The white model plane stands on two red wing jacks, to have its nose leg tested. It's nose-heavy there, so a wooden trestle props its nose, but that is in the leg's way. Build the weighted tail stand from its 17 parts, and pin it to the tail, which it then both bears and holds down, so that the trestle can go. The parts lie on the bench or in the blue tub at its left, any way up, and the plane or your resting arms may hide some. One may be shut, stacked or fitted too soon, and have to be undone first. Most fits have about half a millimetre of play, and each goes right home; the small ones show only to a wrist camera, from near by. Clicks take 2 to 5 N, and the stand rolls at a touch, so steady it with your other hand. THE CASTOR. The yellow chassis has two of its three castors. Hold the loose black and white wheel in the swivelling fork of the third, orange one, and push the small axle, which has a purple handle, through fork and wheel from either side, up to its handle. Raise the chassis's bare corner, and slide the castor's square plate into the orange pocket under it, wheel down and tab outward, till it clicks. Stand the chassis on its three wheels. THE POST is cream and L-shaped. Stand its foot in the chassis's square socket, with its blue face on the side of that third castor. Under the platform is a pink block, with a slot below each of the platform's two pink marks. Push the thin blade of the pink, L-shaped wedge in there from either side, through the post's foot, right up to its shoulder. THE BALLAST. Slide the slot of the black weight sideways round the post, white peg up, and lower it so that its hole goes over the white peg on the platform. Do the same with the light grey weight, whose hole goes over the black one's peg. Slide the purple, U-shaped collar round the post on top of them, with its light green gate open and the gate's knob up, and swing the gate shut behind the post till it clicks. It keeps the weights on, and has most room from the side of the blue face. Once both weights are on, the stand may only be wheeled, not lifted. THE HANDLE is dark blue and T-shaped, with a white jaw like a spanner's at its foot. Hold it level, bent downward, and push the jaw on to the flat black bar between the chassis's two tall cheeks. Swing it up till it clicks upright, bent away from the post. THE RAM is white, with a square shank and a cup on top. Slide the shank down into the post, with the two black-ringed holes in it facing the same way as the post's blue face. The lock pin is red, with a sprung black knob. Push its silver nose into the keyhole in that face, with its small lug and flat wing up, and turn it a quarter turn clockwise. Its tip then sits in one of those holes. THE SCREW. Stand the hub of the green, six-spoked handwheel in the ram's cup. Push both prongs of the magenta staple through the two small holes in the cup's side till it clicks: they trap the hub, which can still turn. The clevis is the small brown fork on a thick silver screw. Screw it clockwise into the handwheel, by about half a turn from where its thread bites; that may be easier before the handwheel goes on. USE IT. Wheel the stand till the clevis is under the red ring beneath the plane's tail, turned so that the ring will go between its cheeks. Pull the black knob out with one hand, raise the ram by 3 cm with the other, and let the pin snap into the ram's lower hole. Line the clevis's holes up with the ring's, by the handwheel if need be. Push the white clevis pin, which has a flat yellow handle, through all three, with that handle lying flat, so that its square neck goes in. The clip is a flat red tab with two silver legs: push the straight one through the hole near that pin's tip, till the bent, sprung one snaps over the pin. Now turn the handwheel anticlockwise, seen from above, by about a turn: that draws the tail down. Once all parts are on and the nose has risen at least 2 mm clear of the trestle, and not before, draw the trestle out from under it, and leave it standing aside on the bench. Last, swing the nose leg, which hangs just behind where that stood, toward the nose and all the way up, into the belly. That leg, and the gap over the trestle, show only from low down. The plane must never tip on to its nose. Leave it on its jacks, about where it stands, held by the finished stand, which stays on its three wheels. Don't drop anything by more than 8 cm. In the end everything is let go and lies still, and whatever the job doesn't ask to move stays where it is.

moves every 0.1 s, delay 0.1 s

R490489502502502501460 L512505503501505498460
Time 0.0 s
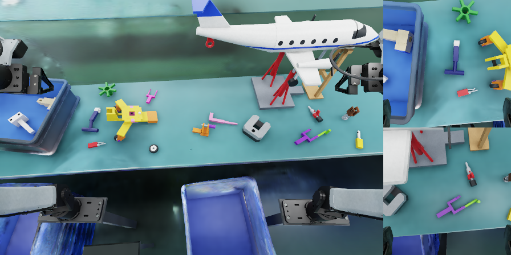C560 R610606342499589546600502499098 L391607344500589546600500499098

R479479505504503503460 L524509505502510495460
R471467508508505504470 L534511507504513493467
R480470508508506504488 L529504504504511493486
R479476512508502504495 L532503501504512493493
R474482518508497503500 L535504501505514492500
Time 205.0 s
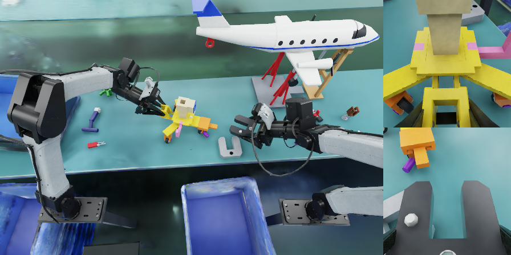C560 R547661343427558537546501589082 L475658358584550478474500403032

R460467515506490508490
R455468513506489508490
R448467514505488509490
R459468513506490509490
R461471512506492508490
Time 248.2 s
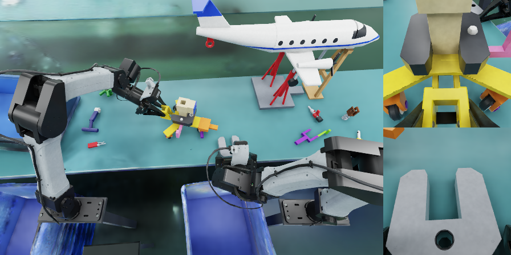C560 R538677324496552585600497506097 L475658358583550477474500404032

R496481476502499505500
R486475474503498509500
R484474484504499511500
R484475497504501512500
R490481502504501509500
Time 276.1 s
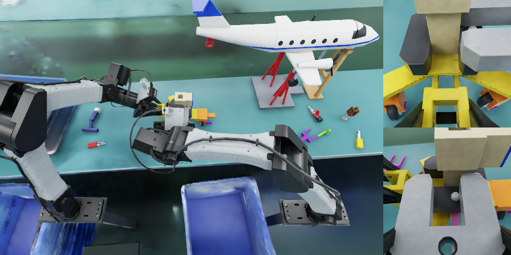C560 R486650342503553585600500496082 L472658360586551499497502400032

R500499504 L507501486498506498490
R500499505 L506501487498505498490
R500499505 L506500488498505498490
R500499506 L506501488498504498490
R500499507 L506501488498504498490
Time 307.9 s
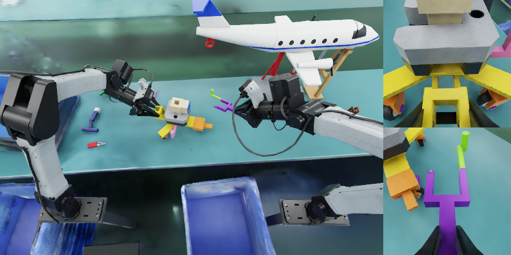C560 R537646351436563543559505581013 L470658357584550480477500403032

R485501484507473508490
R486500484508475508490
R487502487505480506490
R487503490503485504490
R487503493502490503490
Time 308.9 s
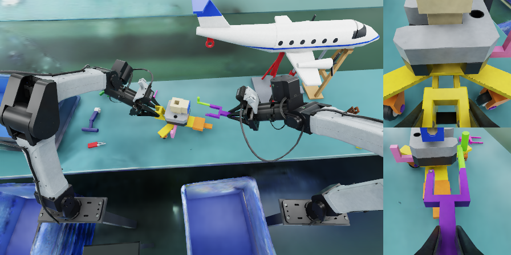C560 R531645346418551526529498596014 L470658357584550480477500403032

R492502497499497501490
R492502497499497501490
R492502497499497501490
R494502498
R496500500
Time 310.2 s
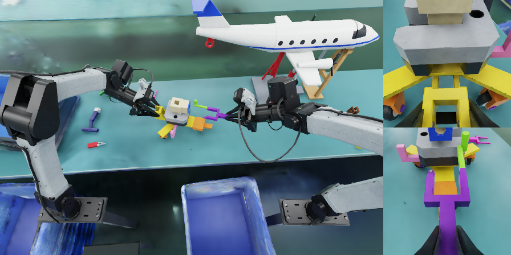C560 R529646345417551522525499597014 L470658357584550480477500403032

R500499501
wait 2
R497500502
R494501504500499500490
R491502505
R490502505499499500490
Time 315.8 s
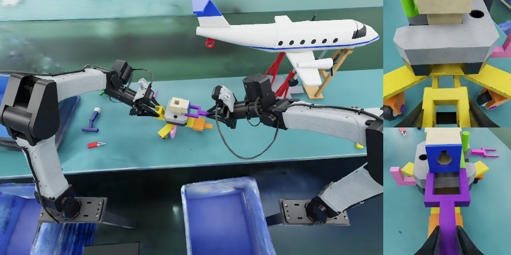C560 R513647348416550521524499597014 L470658357584550480477500403032

R502503497
R502502498
R502502498
R502502498
R501502498
R501502499
R501502499
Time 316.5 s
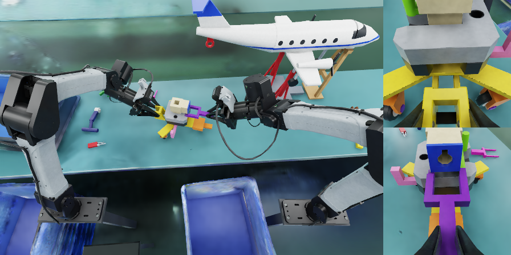C560 R513647347416550521524500597014 L470658357584550480477500403032

R501502499
R501502499
R501502499
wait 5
R499502500
R498502500499499500490
R497502500
R496502500
R494501501
R493502501
R492502501
R491502501
R490502502
R489502503
R489502504
R488502504
R489501504
R490502504
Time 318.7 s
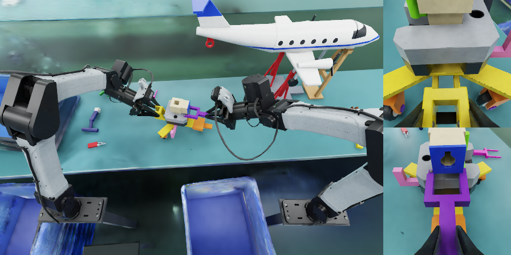C560 R512647347416550520523500597014 L470658357584550480477500403032

R491502504
R491502504
R491502504
R491502504
R494502503
R497502502
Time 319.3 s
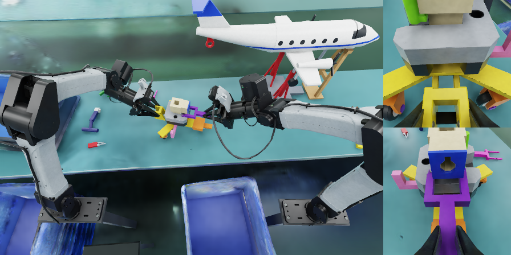C560 R511647348415550520522500597014 L470658357584550480477500403032

R498502502
R499502501
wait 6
R499501501
R498501501
R497501501
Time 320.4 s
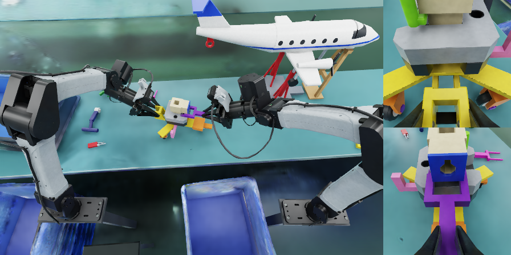C560 R510647348415549519522500597014 L470658357584550480477500403032

R498501500
R497501500
R497501500
R497501501
R497501501
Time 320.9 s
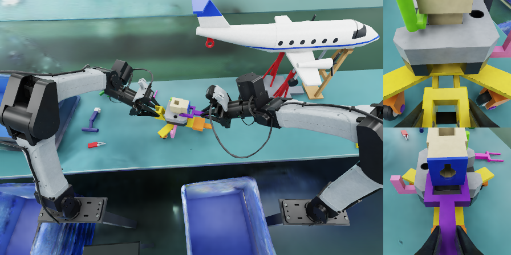C560 R508647348415549519522501597014 L470658357584550480477500403032

R497501501
R497501501
R497501501
R496501501
R496501501
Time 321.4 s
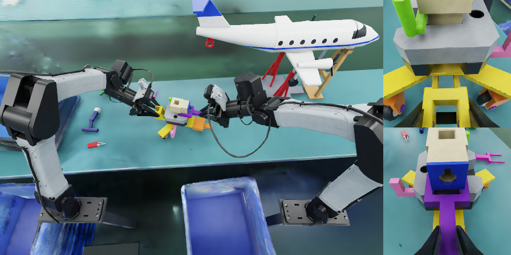C560 R507647349415549519522501598014 L470658357584550480477500403032

R496500501
R497501501
R496501500
R496501500
R496501500
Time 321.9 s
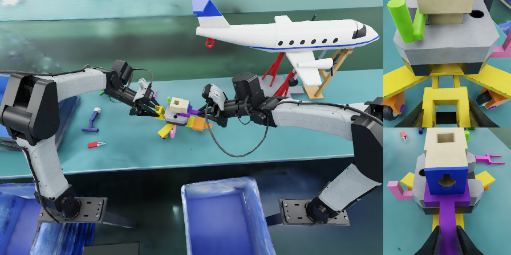C560 R505647349415549519522501597014 L470658357584550480477500403032

R497501500
hold
hold
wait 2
R497501500
R494501502
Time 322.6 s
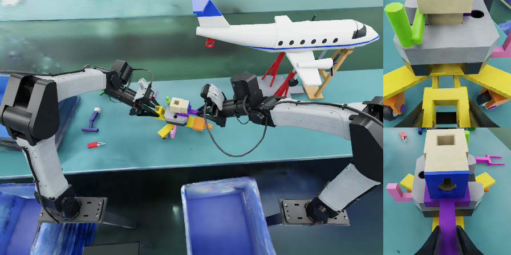C560 R505647349415550519523500597014 L470658357584550480477500403032

R492501502
R492501502500501499490
R492500502 L500500499
R492500502
R496500502
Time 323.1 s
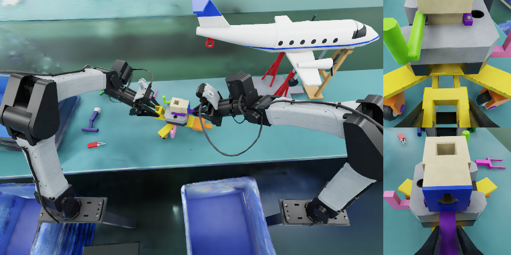C560 R501647350416550520523500597014 L470658357584550480477500403032

R496499502 L501500498
R495499502 L502500498500501500490
R495498502501500500490 L502500498
R495497502
R497497501501499501490 L501500498
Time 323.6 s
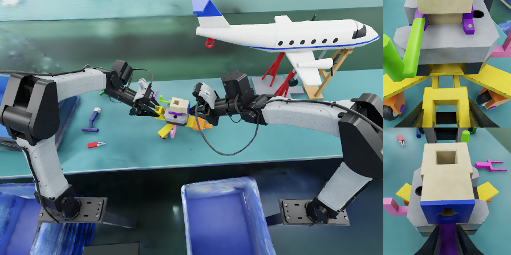C560 R499647351416550520523500597014 L470658357584550480477500403032

R497497501 L502499498
R498497500 L502500498
R498497500 L502500498
R498497500 L502500498
R498497501 L502500498
R498498501 L502500498
R498498500 L502500498
R498498500 L502500498
R499498501 L502500498
R498498500 L502500498
R498498500 L502500498
R499498501 L502500498
R499498501 L502500498
R498498500 L502500498
R500499501500500500490 L500500500
R502500502 L498499501500499500490
R502499502 L498499502500499500514
R502499502 L498499501500499500511
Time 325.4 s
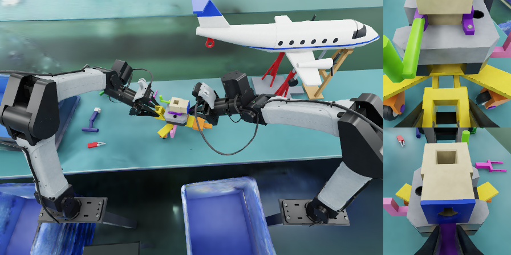C560 R498647351416550520523500597014 L470658357584550480477500403033

R502499502 L497500502500499501507
R503499502 L490505508501497504500
R503499502 L487507510501496505500
R502499502 L487507510501496505500
R502499502 L488507509501496505520
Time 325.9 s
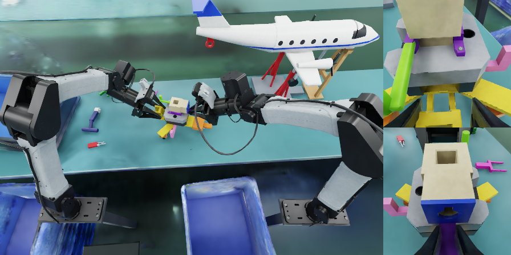C560 R498647351416550520523500597014 L473656355586546477474501404043

R502499502 L489507508502496505520
R502499501 L492506506501497505510
L495505503500498504500
L498503501
hold
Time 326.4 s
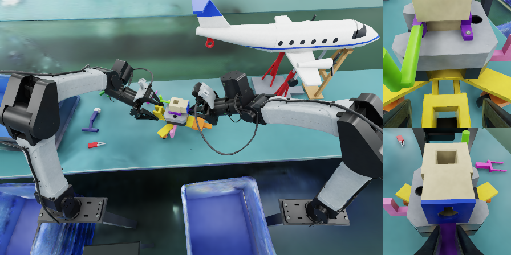C560 R498647351416550520523500597014 L470658357585549480476501403062

hold
hold
L487493499499501500500
L475486499498501500500
L470480509503501499500
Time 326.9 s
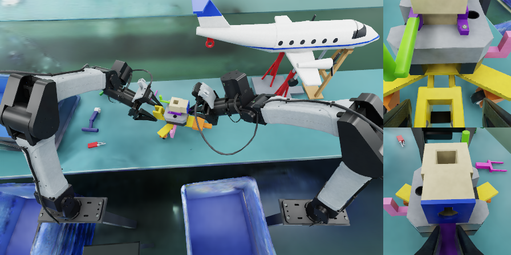C560 R498647351416550520523500597014 L467658356583551478477495403062

L473476517509501497500
L486479517510498496500
L497484515508495497500
L509481510504489497500
L513481503498484498500
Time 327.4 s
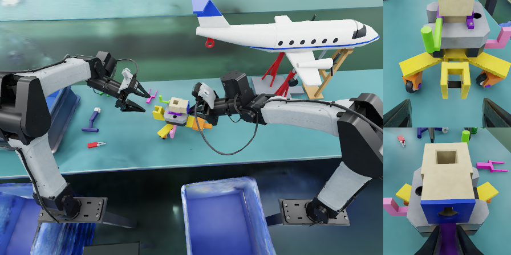C560 R498647351415550519522500597014 L459649363585551488483505402062

L511489495492485499500
L511493491487485500465
L510499491487485500465
L509499492488485500484
L507501492489489501500
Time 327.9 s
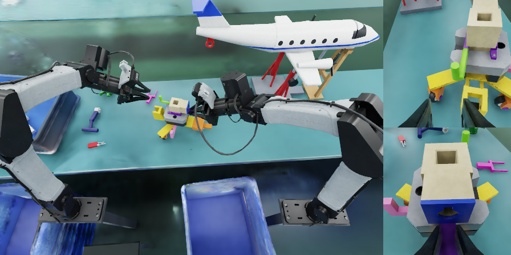C560 R498647351415550519522500597014 L462640365588547507503509400028

L506504492491491501500
L506506492493492501500
L507506491494493502500
L507504491495493502500
L507503492496493501500
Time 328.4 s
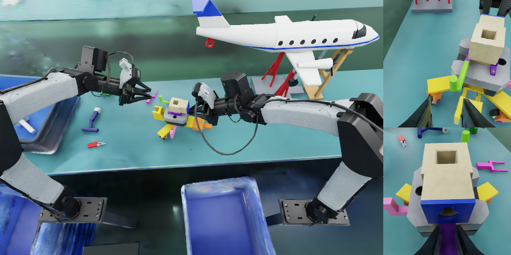C560 R498647351415550519522500597014 L464637364587548515514504401028

L505506493496495501500
L504509494495497502500
L503511496496499502500
L503511495497500501500
L504510495
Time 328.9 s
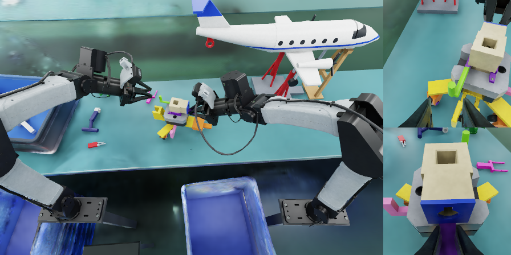C560 R498647351415550519522500597014 L465636363586548519520503402028

L504511495
L503508496
L502506498
L501504500
L501503500
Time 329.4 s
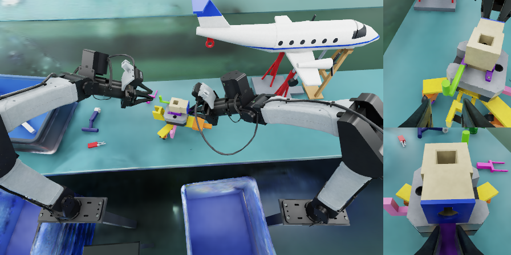C560 R498647351415550519522500597014 L465638361586549518519501402028

L500503500
L500503500
L500503500
L500502500
L500502500
L500502501
L500502501
L500502500
L500502501
L500502500
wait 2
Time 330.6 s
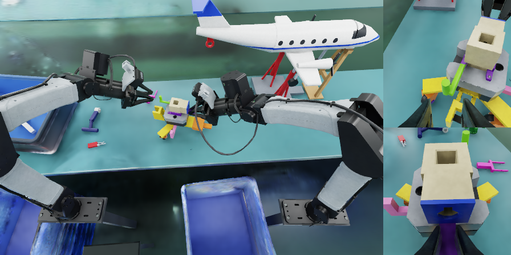C560 R498647351415550519522500597014 L465638361586549517519501402028

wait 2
L508505502500499501500
L515510503
L521515503
L521518503498497502500
L512513502498497502484
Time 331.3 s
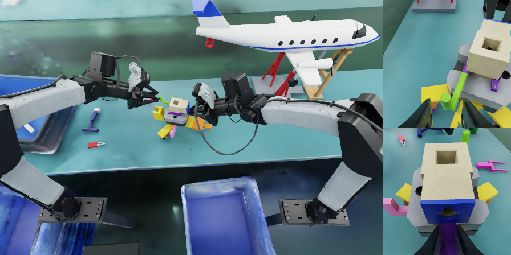C560 R498647351415550519522500597014 L471641362586548518518503402028

L504507501498497502484
L499502502499497502493
L499501502
hold
hold
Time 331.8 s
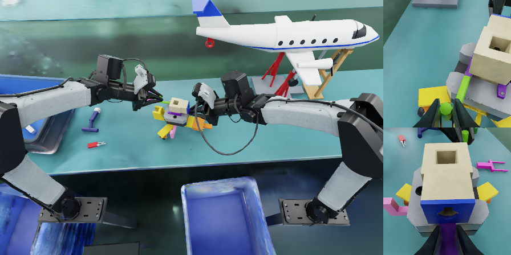C560 R498647351415550519522500597014 L473643363584550519521502402013

L499499494500495500500
L498499488500490499500
L497499482499486500500
L497499481498483500500
L497499484498481500500
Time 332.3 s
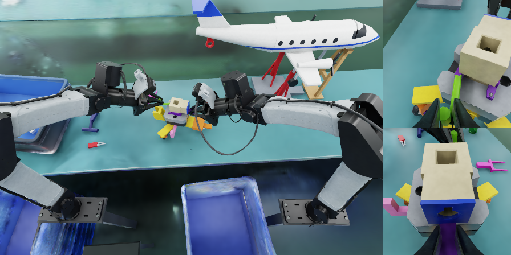C560 R498647351416550519523500597014 L474644359583549526528503404013

L497499486498480500500
L499499488498480501500
L501499490498479500500
L502499492499479500500
L503499493499478500500
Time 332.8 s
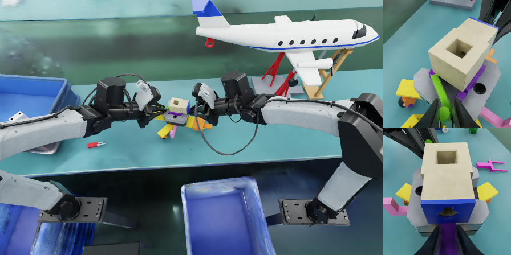C560 R498647351416550519522500597014 L477644351577549541546502411013

L503498495499480500500
R499499500 L504498496499482499500
R498498500500501501490 L505497495499487498500
R497497501 L504497496500490498500
R497497502 L504496496500493498500
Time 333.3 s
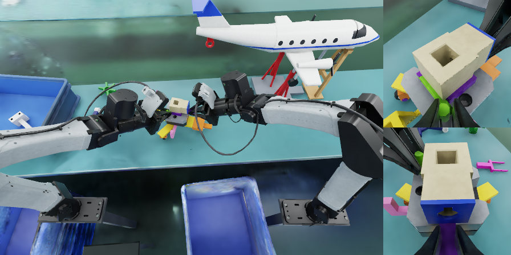C560 R498647351416550519522500597014 L480644348566550556563502423013

R498496502 L505495495500496498500
R497495503501501502490 L506495494
R497494503 L507494493500502497500
R497495503 L507494493500504498500
R497494503 L507495493500504498500
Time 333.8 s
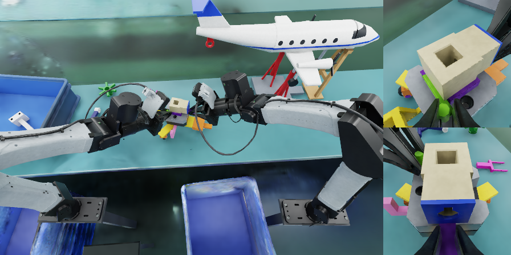C560 R498647351416550519522500597014 L480644348562550560569502428013

R498496503 L505495495500503498500
R500497504500502501490 L503496497501502498500
R500497504 L503496497
R499497503 L503496497
R499497503 L503496497
R499497503 L503496497
R499497503 L503496497
R499497503 L503496497
R499497503 L503496497
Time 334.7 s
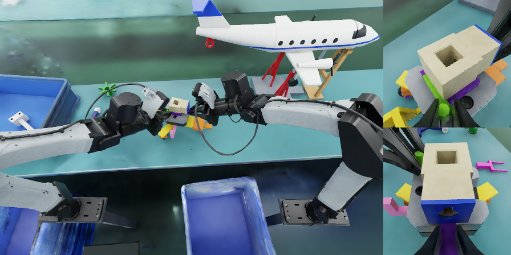C560 R498647351416550520522500597014 L480644348562549561569502428013

R499497503 L503496497
R499497503 L502496497
R499497503 L503496497
R499497503 L502496497
R499497503 L502497497
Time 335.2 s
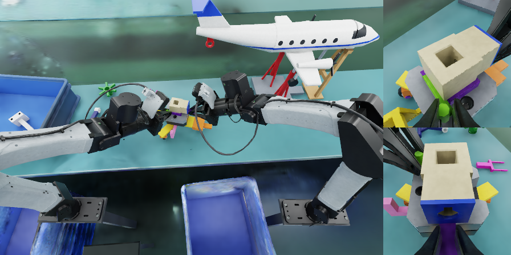C560 R498647351416550519523500597014 L480644348562549561569502428013

R499497503 L502497497
R499497503 L502497497
R499497503 L502497497
R499497503 L502497497
R499497502 L503497498
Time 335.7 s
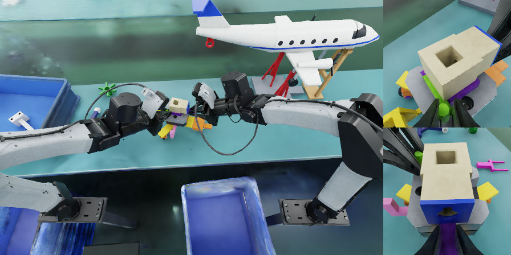C560 R498647350415550519523501597014 L480644348563549561569502428013

R499497502 L503497498
R500497503 L503497498
R500498503 L503497498
R499498502 L503497498
R500499502 L501498499500501500500
R501500502 L499499500
R501500502 L499499500500500500516
L500499500500500500516
L498500502501498501507
L496501505501496502500
L496501505501496502500
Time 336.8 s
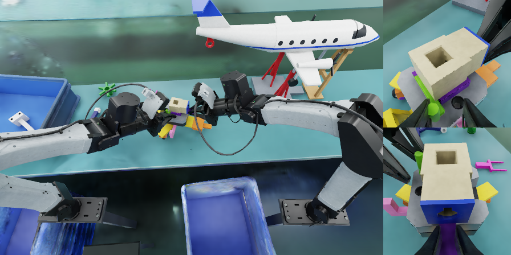C560 R498647351416550520524501597014 L481644347565549558567500425029

L496501505501496502500
L496501505501496502500
L496501505501497502500
L488495495501497502500
L479490485500498502500
L474484480
L474483480501499500500
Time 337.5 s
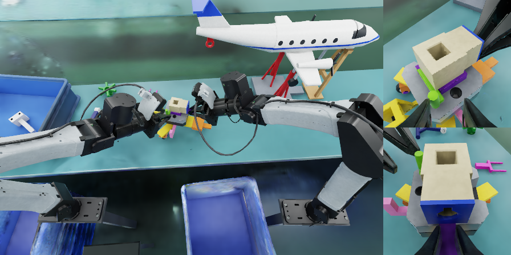C560 R498647351416550521525500597014 L478640343565549558567501425029

R500500497 L471499493500495501500
R498500494498497500490 L469513501499492503500
R498500493498496500490 L462527507497488505540
R498500493498496500490 L454531510496485505540
R498500493498496500490 L449531513496482504540
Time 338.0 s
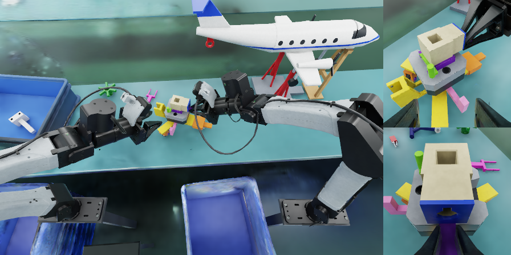C560 R499647353416550523526499596014 L470636337566546559567500426059

R498500494499497500490 L447531513496482504525
R498499495 L446532512495481504514
R498500497 L446532511495481505500
L447531511496482504500
L447531511496482504500
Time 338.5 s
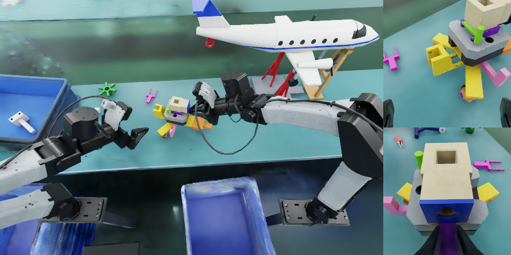C560 R499647351416550521524501597014 L453643338555549567578499437093

L447531509495482504500
L448531507495483504500
L448531505495484504500
L450532504495485504500
L451532503495486504500
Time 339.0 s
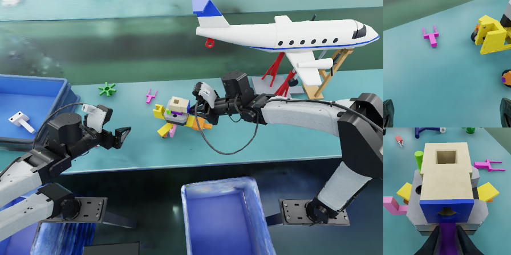C560 R499647351416550520524500597014 L435650341541551576589498454093

L452532502494487505500
L453531502494488505500
L453529502495488504500
L452529501496488504500
L455527501497489504500
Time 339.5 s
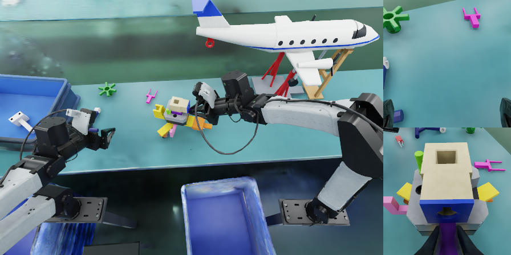C560 R499647351416550520524500597014 L417658342526554580595498470093

L468522500497493504500
L473522498495493503500
L474523497494493503500
L472524496494492502500
L475523496494492502500
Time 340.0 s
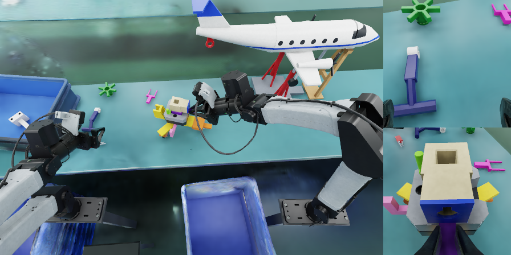C560 R499647351416550521524500597014 L406661344518554582598499479093

L478521495495493502500
L480520495495494502500
L481519495495494502500
L483518495495494502500
L483518495495494502500
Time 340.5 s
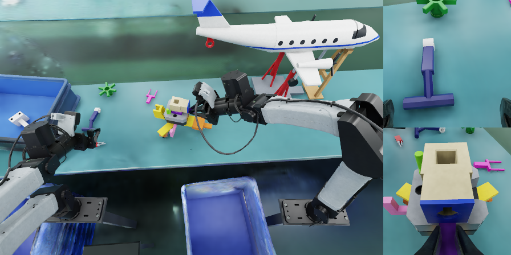C560 R499647351416550521524500597014 L401664344514555582599500483093

L482519495495494502500
L484518495495494501500
L487516494495495501500
L489515494495496501500
L490514494496496501500
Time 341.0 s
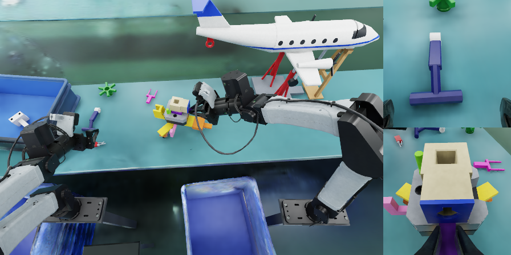C560 R499647352416550521524500597014 L399665344512557581599499485093

L490514494496496501500
L490514494496496501500
L492511495496496502500
L495506497498497502500
L495503499
